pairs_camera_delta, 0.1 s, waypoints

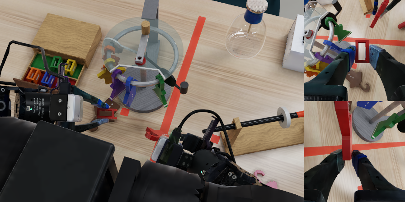R 37 77 744, -48 -33 81, 43 -89 -11, 8. L -85 23 694, 88 8 47, -4 100 -9, 19. Camera 800, 0 -45 -89

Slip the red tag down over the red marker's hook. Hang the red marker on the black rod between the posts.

R: position x=-3 y=+2 z=-1 rotation rx=-0.3 ry=-0.6 rz=-0.1 grip=-8 | L: position x=+22 y=+14 z=-24 rotation rx=+2.5 ry=+2.7 rz=+4.9 grip=-19
